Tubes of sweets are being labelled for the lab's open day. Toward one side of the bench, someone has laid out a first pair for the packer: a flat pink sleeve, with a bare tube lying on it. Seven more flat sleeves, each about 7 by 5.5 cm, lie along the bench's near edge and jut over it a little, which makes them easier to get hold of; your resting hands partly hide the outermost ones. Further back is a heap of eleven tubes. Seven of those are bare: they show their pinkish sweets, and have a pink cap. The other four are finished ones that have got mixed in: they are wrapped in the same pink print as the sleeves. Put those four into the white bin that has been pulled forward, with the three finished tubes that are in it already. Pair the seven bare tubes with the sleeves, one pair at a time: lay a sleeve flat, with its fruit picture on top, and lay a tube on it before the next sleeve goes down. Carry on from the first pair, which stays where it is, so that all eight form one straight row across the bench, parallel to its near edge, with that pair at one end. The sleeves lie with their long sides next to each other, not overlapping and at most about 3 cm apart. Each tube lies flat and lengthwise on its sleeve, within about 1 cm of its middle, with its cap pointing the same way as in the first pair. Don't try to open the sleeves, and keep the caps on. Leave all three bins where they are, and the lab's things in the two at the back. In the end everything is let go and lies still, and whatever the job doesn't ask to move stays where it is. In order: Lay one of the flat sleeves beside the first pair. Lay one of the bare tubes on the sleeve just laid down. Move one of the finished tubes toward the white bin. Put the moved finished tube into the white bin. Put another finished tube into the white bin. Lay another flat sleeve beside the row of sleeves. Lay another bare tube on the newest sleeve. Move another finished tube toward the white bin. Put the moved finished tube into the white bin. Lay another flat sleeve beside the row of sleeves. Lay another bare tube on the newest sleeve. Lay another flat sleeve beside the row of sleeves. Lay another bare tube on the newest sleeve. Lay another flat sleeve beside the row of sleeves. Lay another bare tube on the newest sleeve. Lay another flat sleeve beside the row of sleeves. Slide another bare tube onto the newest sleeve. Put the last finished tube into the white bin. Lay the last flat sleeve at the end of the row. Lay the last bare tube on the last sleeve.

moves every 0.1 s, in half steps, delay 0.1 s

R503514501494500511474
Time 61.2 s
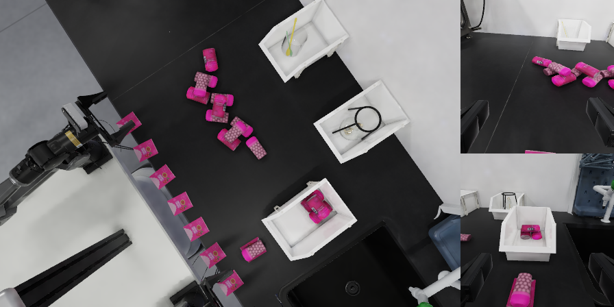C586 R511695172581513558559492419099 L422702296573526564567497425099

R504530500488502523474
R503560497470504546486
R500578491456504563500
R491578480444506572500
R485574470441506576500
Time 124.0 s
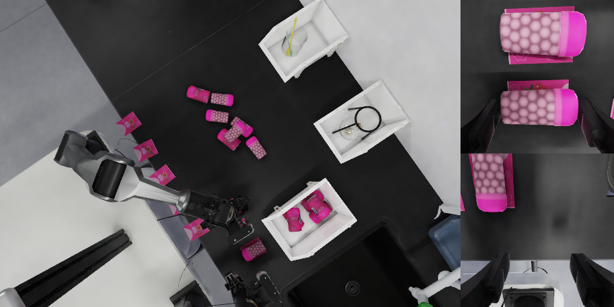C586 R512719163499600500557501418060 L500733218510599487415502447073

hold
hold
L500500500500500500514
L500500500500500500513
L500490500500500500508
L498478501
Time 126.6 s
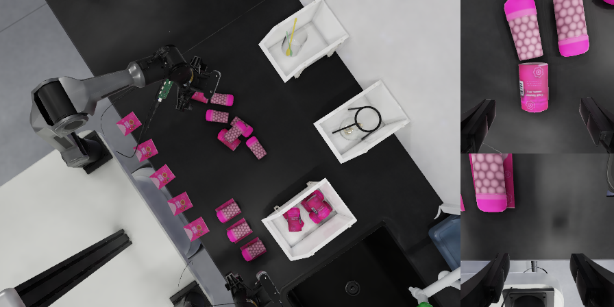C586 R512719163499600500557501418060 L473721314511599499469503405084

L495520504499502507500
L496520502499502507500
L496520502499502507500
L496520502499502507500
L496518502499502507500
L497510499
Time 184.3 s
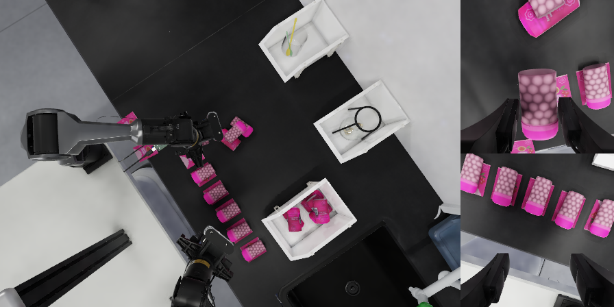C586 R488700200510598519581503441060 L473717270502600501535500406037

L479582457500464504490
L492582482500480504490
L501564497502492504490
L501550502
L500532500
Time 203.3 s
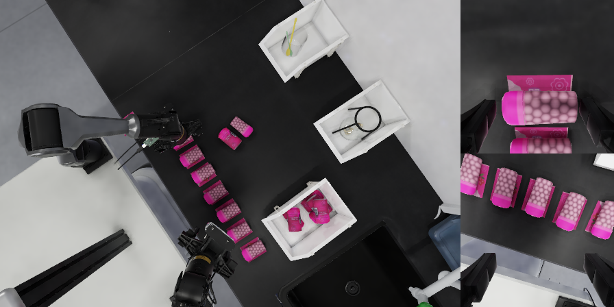C586 R489702203510598518580503441090 L460733277496600497586505551084

R515518650510500493500 L484458503499514498500
R517518659510500493500 L470444507500530496500
R518516660513500494500 L438454514499562494500
R518512660513500494500 L407476517500586496500
R518506660513500494500 L393494520501598497500
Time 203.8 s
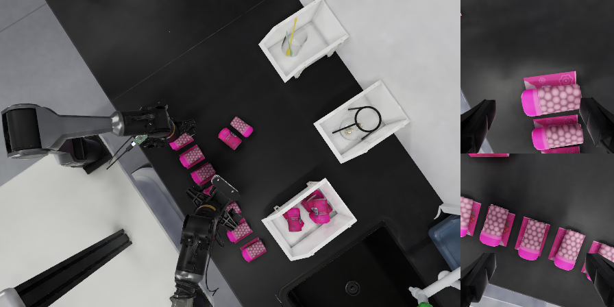C586 R493710236512597520580502440091 L451725278496600497596504528084

R516500661515500494500 L394500522502602495500
R514494657515500494500 L403502523501600493500
R514490651514500492500 L407502521501598493500
R512478617512500493500 L411504521502594495500
R508466584511500495500 L415504520503592497500
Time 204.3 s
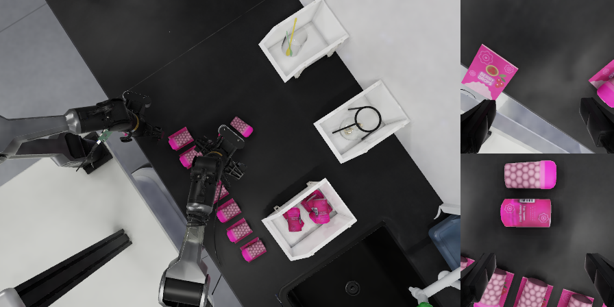C586 R496720266515596523580501440091 L430724282498600498594501467084

R503452542511500495500 L419506520504588498500
R499442518512500497500 L418506518504584498500
R499436507512498497500 L436506513503566501500
R498434505514498496500 L454506509501550502500
R498434505514498496500 L476506506499528503500
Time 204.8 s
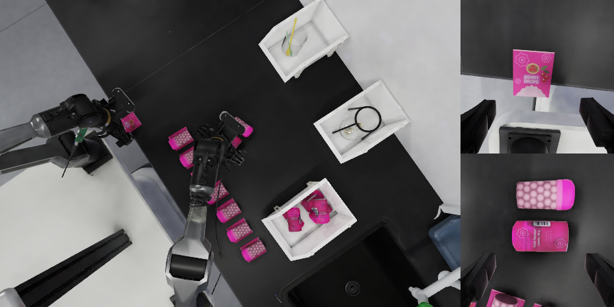C586 R497723273515596522580501440091 L413723285501600502562501422084

R498436505514498496500 L491506504499516503500
R498440505512498497500 L499508503499508503500
R499454503510500498500 L501508502
R498472501 L503508501
R500488500 L503508501
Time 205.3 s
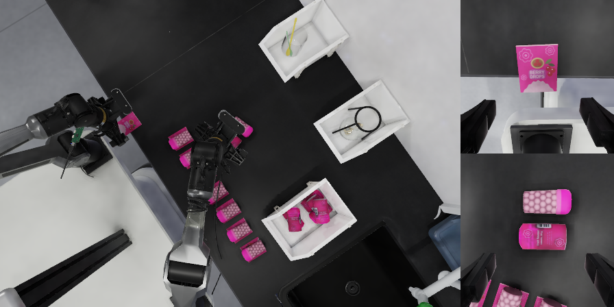C586 R497716274516595527580503441091 L412723286501600502558501418084

L503506501
R500504500 L503504501
R500504500
hold
hold
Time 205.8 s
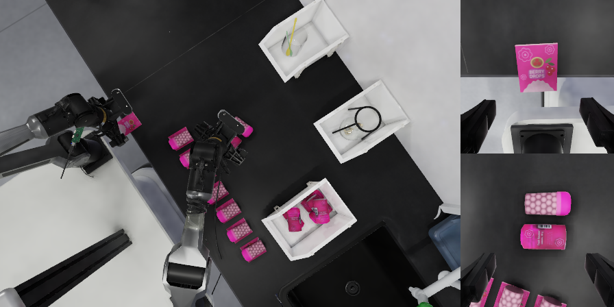C586 R497715274517595527580503441091 L412724286500600501557501418084

hold
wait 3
R505522507497500499500
R510544513494500501500
R515570520490502502500
R520584522488502503500
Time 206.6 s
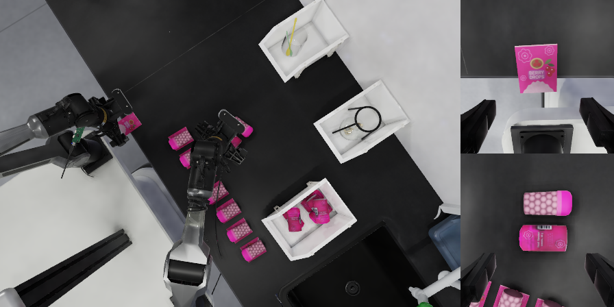C586 R497718275517595526580502440091 L412724286500600501557501418084

R520576515490502502500
R518562507492502501500
R513540505
R510526507
R510512507
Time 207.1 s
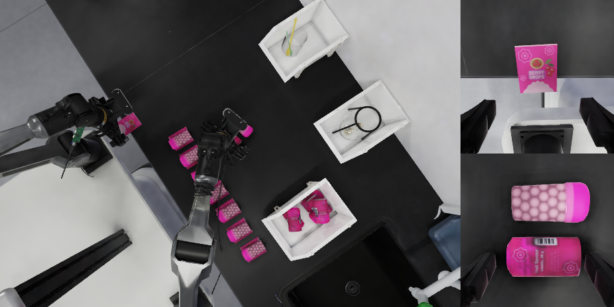C586 R499733277516597519580499440091 L412724286500600501557501418084

R509506505
R509504500
R509506500
R509506500
R506504499
R504504498
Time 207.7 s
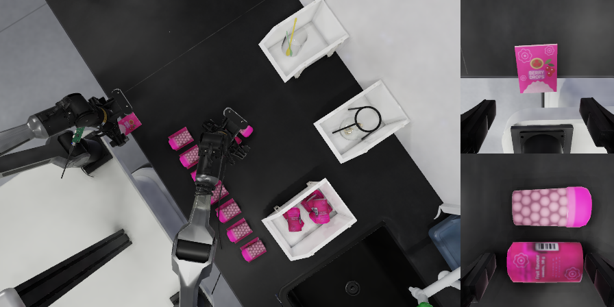C586 R500733278516597520580500439091 L412724286500600501557501418084

R502504499
R502504499
R501504497
R501504497
R499502498
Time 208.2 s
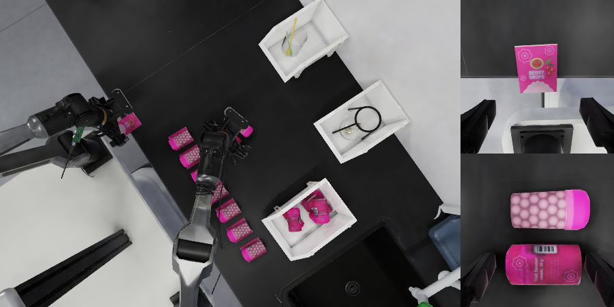C586 R500733278516596521580500440091 L412724286500600501557501418084

R499502498
R499504498
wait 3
R499502498498500501493
R499502498498500501493
R501502497498500501486
R500502496498500501486
R500490496500500500486
R500476496502500499486
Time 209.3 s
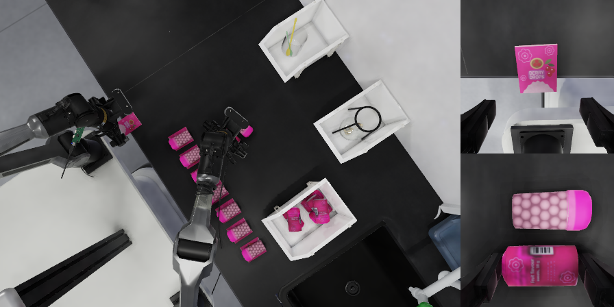C586 R500733278516597521580500439073 L412724286500600501557501418084

R503450492504498498493
R505424487507496497493
R529394461507486497493
R549370442511478495490
R572378414510468493490
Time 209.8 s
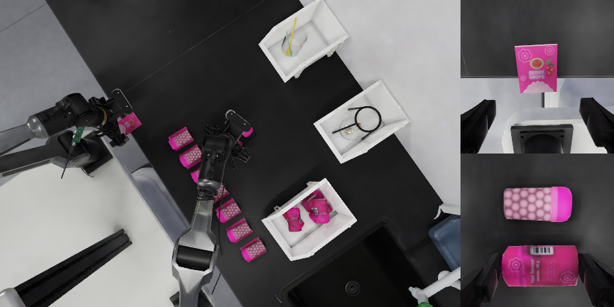C586 R503726273515597519582499443073 L412724286500600501557501418084

R583398396508462492490
R590420391508456492490
R590432391509454492490
R588438392509454492490
R587440394509454492490
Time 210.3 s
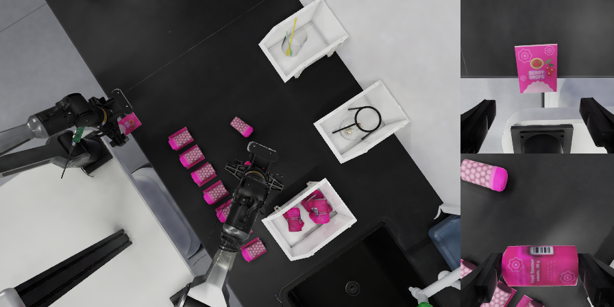C586 R522709248511597523594497467073 L412724286500600501557501418084

R587444394509454492490
R585450391508454492490
R584472387508454494490
R582490388507452495490
R561512419508462499490
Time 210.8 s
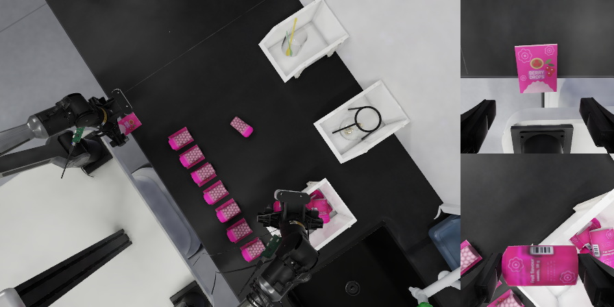C586 R545701219507596528600492501073 L412724286500600501557501418084

R536526454507472501490
R512520488508486503490
R499510512508494503490
R496506521508498503490
R496504521509502505490
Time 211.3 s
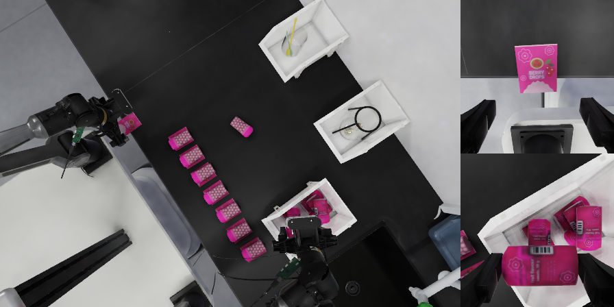C586 R550704210504596529599491514073 L412724286500600501557501418084

R496504521509502505490
R496504521509502505490
R496504517506502504490
R496502511
R496500506
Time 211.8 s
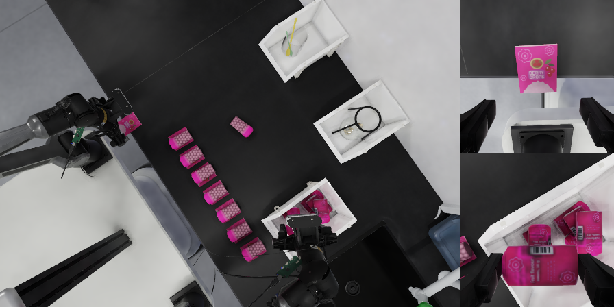C586 R550704212503595532599492512073 L412724286500600501557501418084

R497500503
hold
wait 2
R500526500507498497490 L499520498499500498493
R501550497515496494490 L499540498499500498493
R503572501516496491490 L497556499500500500492
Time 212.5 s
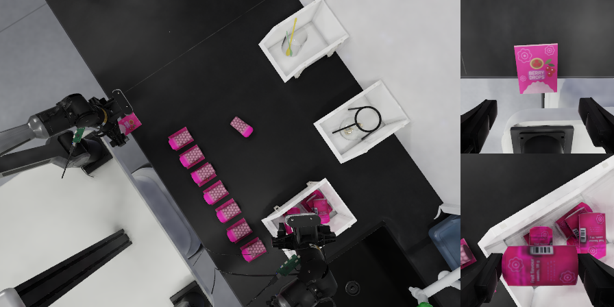C586 R548709213502594535599493513073 L411727285500600501556501417078

R511574504515498489490 L501562502499498498495
R512554508511498491490 L503552501
R512542508506498493490 L503538503
R509522505 L505520502
R506510499 L504508500
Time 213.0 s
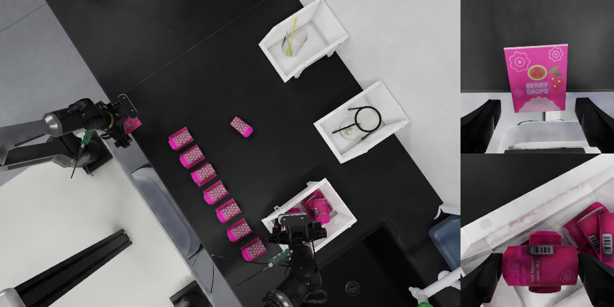C586 R549720214506591541598488514073 L411736285499600501556501417074

R504502498
hold
R501504497
R501504497
hold
hold
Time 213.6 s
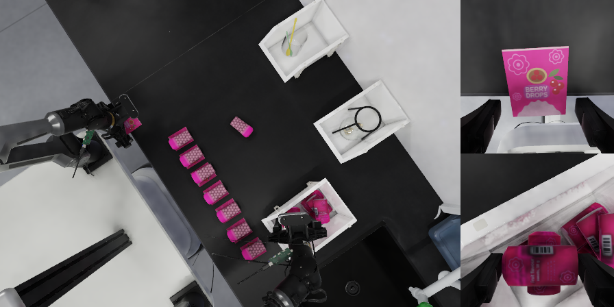C586 R549721214506591541598487514073 L411737285500600500556500417074

hold
hold
R501502497500502500514 L500498500502500499495
R501502497500500500511 L498498501502500499495
R501492497500500500507 L500498500500500500492
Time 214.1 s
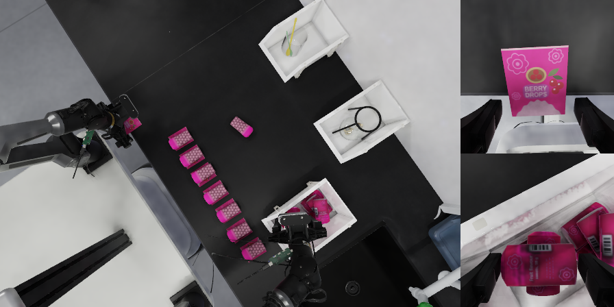C586 R549722214506591541598487514083 L411737285500600500557500418069

R499480498 L501498502500500500492
R498462496 L501498502502500499492
R497446493498500501500 L501498502502500499492
R497422493495502502500 L501500502500500500492
R497406493491504504500 L500500500500500500492
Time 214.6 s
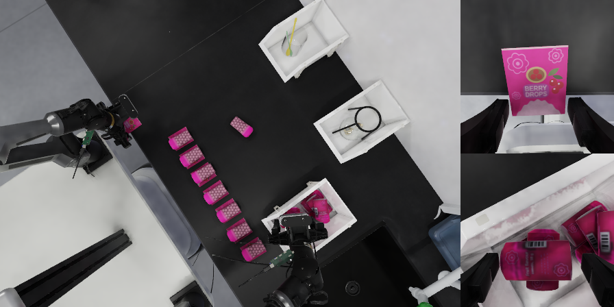C586 R550717213505592540598489514083 L411737285500600500557500418055

R494412496487504506500 L500488500501500502492
R491424500485502505500 L500478500501500502492
R490450502490500502500 L521464504499500503495
R490472502494500501500 L540454507497502503495
R492488501 L581458510495504509506
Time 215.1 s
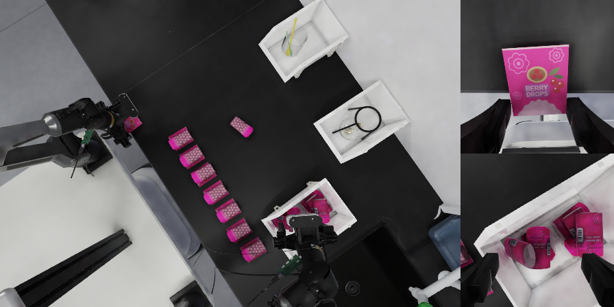C586 R550705213503594533599493512083 L414732286501600501557500418054

R494490501 L612468512490504513500
R496488502 L627480512489504516500
R496488502 L627486510489502516500
R496490502 L600500504491502510500
R497494499 L572516501493500510500
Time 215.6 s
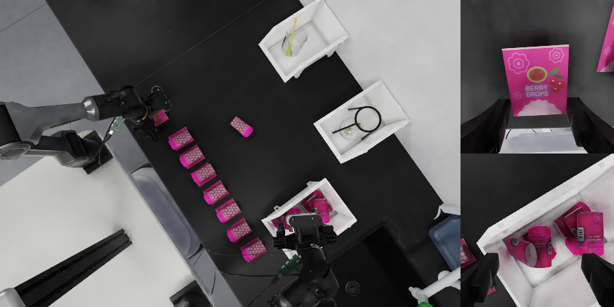C586 R550705213503595532599493512083 L437729289492600496554501416054

R497496499 L536522497496500506500
R500496500 L515520495
L507508497
R500496500 L505498498
L503492497
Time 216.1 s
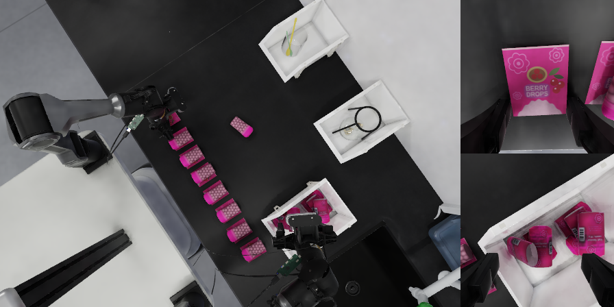C586 R549705213503595532599493512083 L443734290487599494553501415054

L503490497
L503490497
L503492497
L503492497
L501492497
L501492497
L499494498
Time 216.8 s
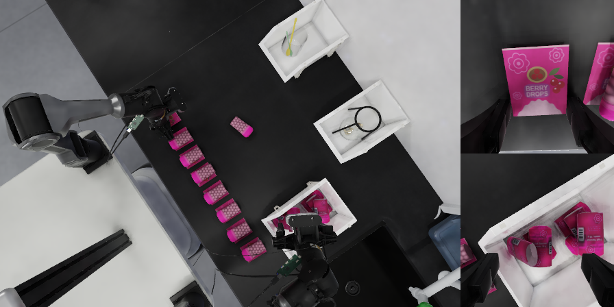C586 R549704213503595532599493512083 L444734289489599494553501415054

hold
hold
hold
hold
hold
L500500500500500500514
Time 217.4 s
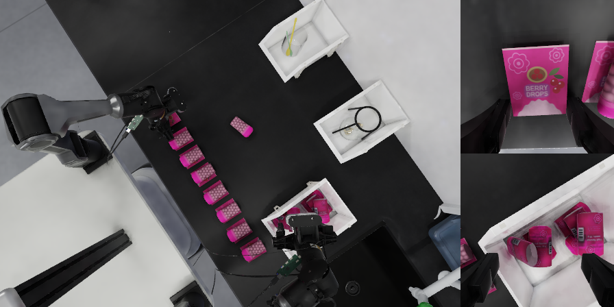C586 R549704213503595532599493512083 L444733289489599494553501415054

L501500502500500500507
L500488500
L500478500
L522464499503496497500
L546454500504494494500
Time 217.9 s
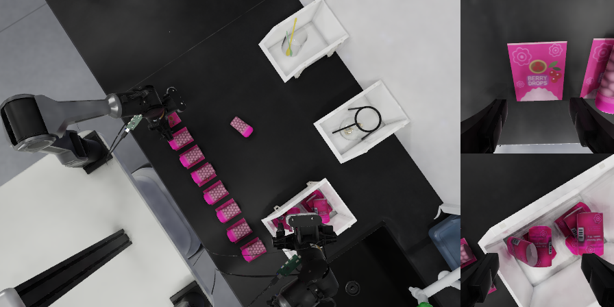C586 R549704213503595532599493512083 L444730289489599494554501416061

L592458497510488487500
L627466495512482484500
L650476493515478480500
L657480495517476479500
L662478497516476478500
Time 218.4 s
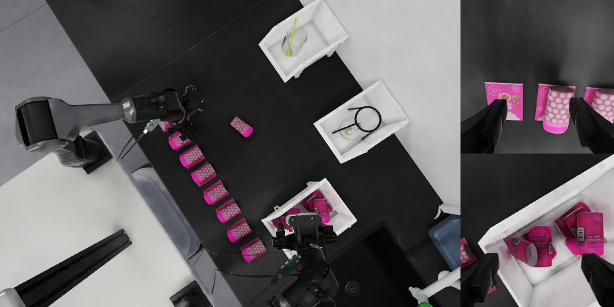C586 R549704213503595532599493512083 L470723287500600500564500423061

L665476498517476475500
L663472499517476473500
L664466500516476471500
L634466502515482474500
L603466505513486479500
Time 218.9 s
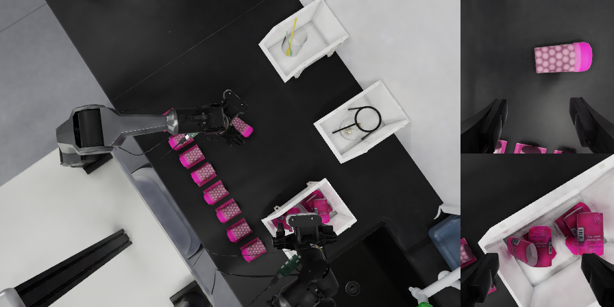C586 R549704213503595532599493512083 L499722285512599509575497434061

L560468509511494484500
L533468512508498488500
L519468514508500488500
L516466512508502488500
L516466512508502488500
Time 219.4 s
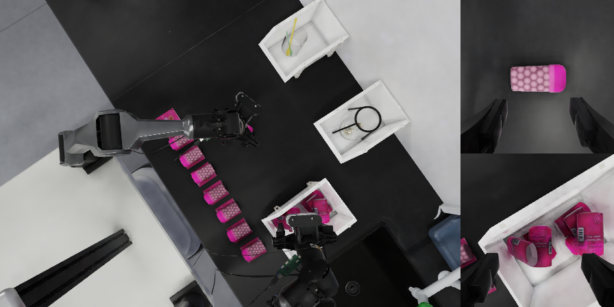C586 R549704213503595532599493512083 L507723284513598512578498438061

L516466512508502488500
L515468509506502489500
L513474505504502489500
L510482502501500493500
L507490501
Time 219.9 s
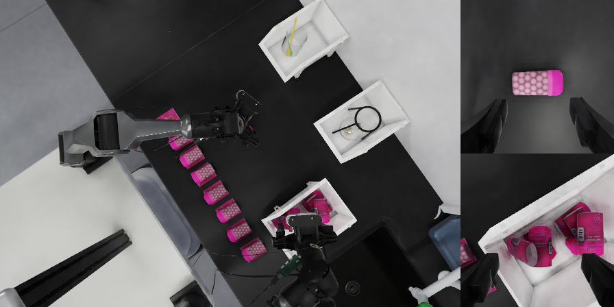C586 R549704213503595532599493512083 L509720285516598515578497437061

hold
hold
hold
hold
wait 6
L499522503499500503531
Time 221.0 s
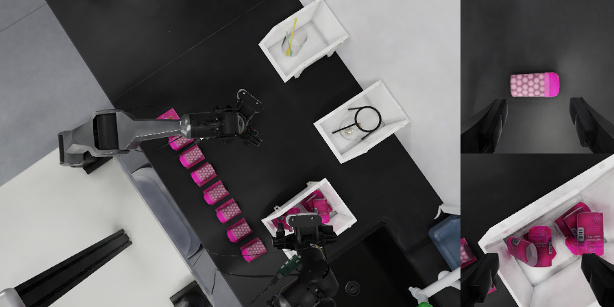C586 R549704213503595532599493512083 L510718286518597515577495437061

L502540505499502507531
L506562508498502510518
L509578511499502512500
L508570509500502509500
L508556508
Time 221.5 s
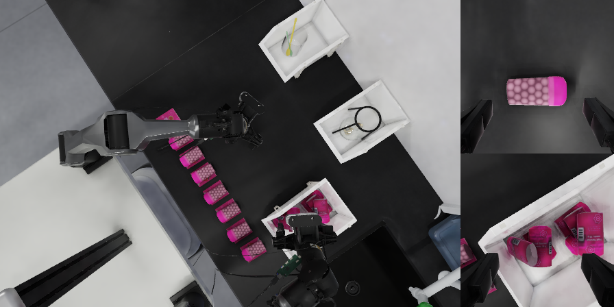C586 R549704213503595532599493512083 L510728286512598514578500437091

L507536506
L507524506
L502516505
L500512504
L497508503
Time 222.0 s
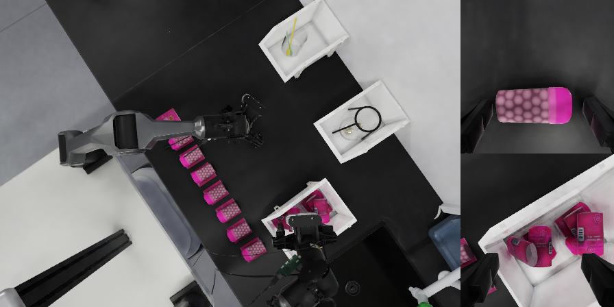C586 R549704213503595532599493512083 L511734287512598514577500437091

L497506503
L497506503
L495506504
L497506503
L496504502
hold
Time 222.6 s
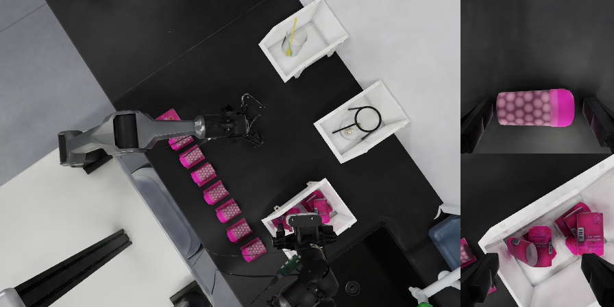C586 R549704213503595532599493512083 L511735287512598514577500436091

hold
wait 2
L500500500499500503493
L500500500499500503493
L500500500499500503486
L500500500498500501486
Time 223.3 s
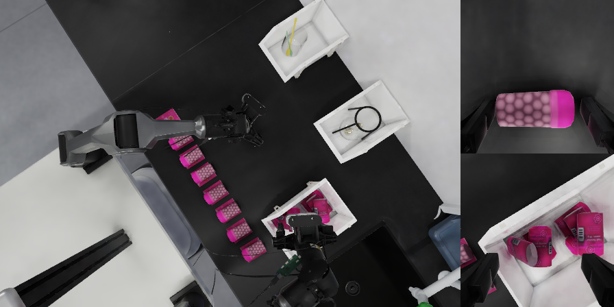C586 R549704213503595532599493512083 L511735287512598514577500436083

L498488501498500501486
L497476499498500501486
L474466500500520504486
L454460500500540504493
L423464503501568506493
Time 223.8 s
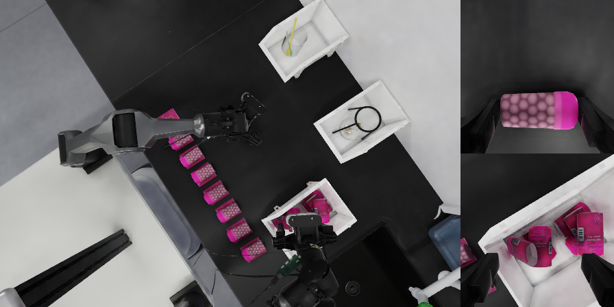C586 R549704213503595532599493512083 L507732288509599513571503430073

L407474506498584505493
L403486508497594503490
L403494508497596503490
L406498504498594501490
L408502503497592499490
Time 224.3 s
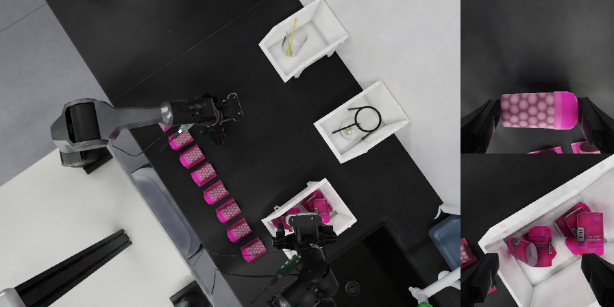C586 R549704213503595532599493512083 L485728290508600504514503401073

L409504501497590497490
L409506501497588497490
L410508500495586498490
L413510501494584496490
L412514499494582496490
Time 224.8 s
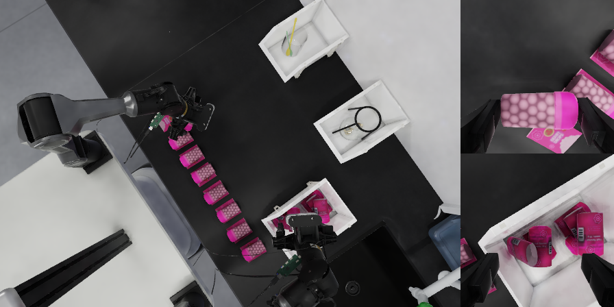C586 R549704213503595532599493512083 L464726292510599496452501412073

L414520498493580494490
L424532496493570494490
L437542495492558497490
L464546492493534499490
L484544489492514501490
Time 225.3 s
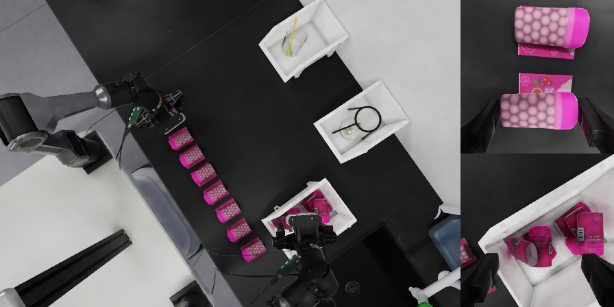C586 R549704213503595532599493512083 L449729294510599490417503444073

L497534488492502501490
L498528486491496504490
L495526485489496505490
L495526485490496507490
L495524485490496507490
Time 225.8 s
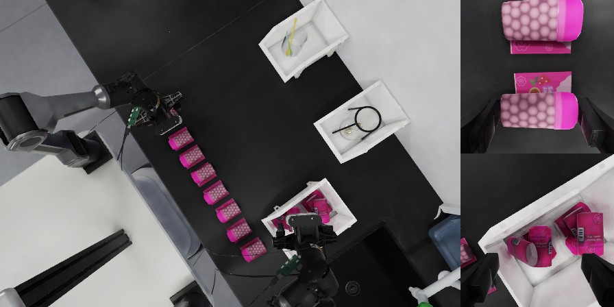C586 R549704213503595532599493512083 L449730294513599490415506447073

L495524485490494507490
L495520489492494506490
L497512493495496502490
L498504496
hold
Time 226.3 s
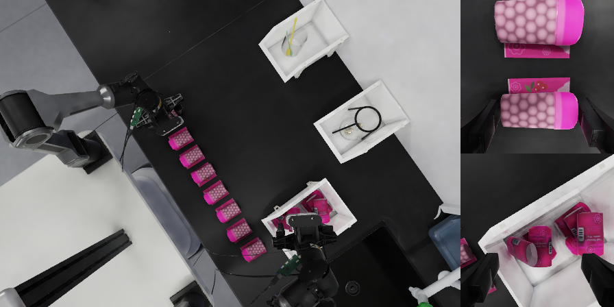C586 R549704213503595532599493512083 L449733292511599487417502445073

hold
hold
L500500500500500500514
L499500498500500500512
L500488500500500500507
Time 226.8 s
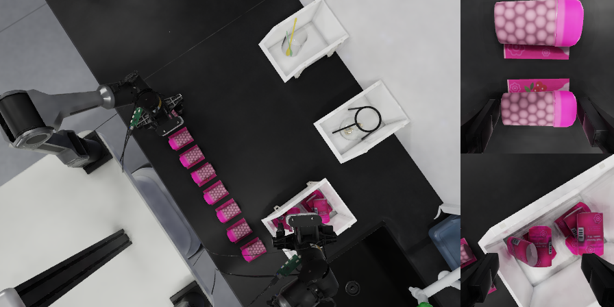C586 R549704213503595532599493512083 L449733292511599487417502445083

L500476500
L500450500
L501424502
L501418502
L499424503
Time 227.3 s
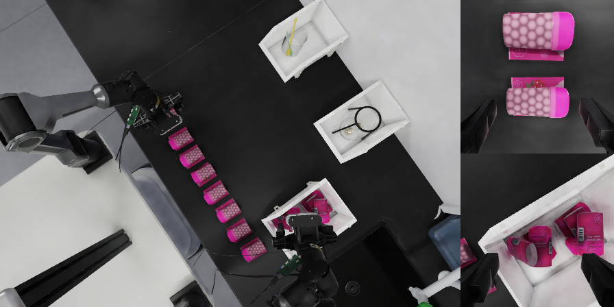C586 R549704213503595532599493512083 L449724292511598486417501444083

L497452503
L497474503
L499488503
L500490504
L500490504
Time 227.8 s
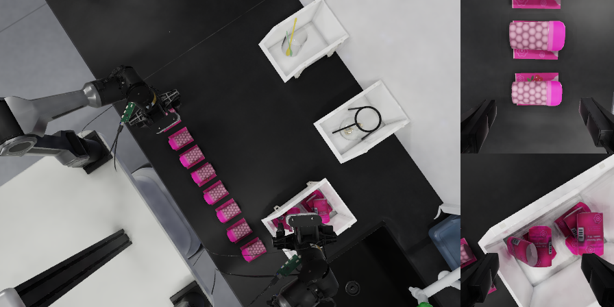C586 R549704213503595532599493512083 L449719292511598486417501444083

L502492504
L501494502
hold
hold
hold
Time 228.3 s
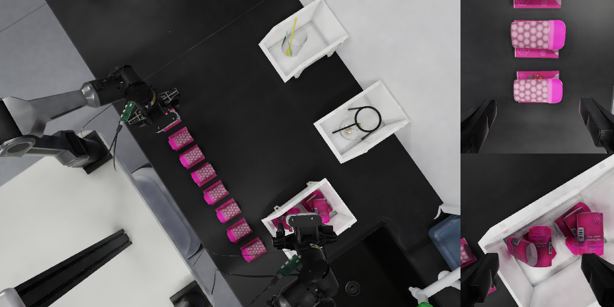C586 R549704213503595532599493512083 L449718292511599486417501445083

hold
hold
hold
hold
hold
